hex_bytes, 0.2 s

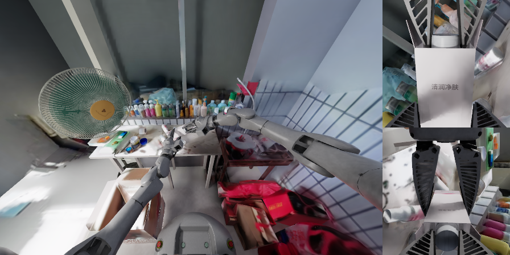R -34 493 604, -72 57 40, -54 -82 19, 28. L -110 546 619, 14 12 98, 54 82 -18, 65. Base. Camera 678, 0 62 78, 100 0 0

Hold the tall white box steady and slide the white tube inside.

7D68177FF7F87ED809E638008008008008008007A4800800800
